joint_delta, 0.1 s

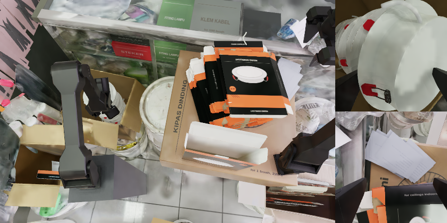R joints -15 103 95 -83 0 81, 315 -394 154, -2 0 -100, -99 11 2, 86. L joints 1 159 58 42 -18 -118, 396 370 -247, 48 32 -82, 68 45 58, 86. Camera -53 57 684, 36 -1 -93, -7 -100 -2

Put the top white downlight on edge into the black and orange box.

L486547495609461511500
